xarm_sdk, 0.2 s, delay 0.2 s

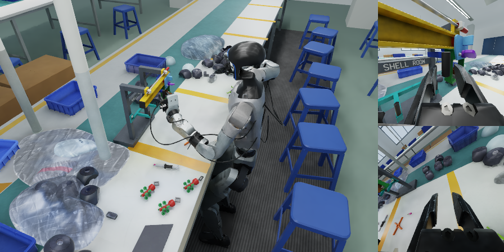R 198 -409 177, 90 3 -43, -19 -87 -46, 25. L 374 -7 232, 65 -69 32, -73 -69 -1, 29. Camera -34 966 893, 22 -75 -63, -96 -28 0
right.set_servo_cartesian([197.7, -408.6, 176.7, -132.6, -50.9, -52.2])
right.set_gripper_position(259)
left.set_servo_cartesian([374.5, -6.5, 231.7, -1.9, -71.2, 135.1])
left.set_gripper_position(304)

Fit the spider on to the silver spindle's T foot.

right.set_servo_cartesian([105.4, -462.8, 111.0, -147.9, -44.5, -44.3])
right.set_gripper_position(269)
left.set_servo_cartesian([374.5, -6.6, 231.8, -1.9, -71.2, 135.1])
left.set_gripper_position(308)
